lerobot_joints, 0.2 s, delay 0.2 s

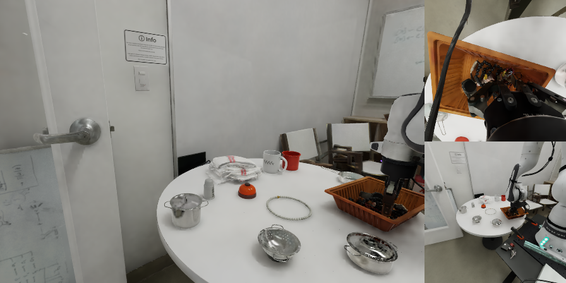R joints -19 29 0 -149 10 178 -22, 382 -146 47, 1 0 -100, 12 99 0, 25. Camera 430 639 403, 61 -75 -25, -78 -63 1
{"j1.pos": -18.8, "j2.pos": 29.1, "j3.pos": -0.2, "j4.pos": -148.9, "j5.pos": 10.5, "j6.pos": 178.5, "j7.pos": -21.8, "grip.pos": 30}

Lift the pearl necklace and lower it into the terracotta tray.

{"j1.pos": -18.3, "j2.pos": 28.3, "j3.pos": -0.5, "j4.pos": -149.4, "j5.pos": 10.5, "j6.pos": 178.0, "j7.pos": -21.6, "grip.pos": 30}
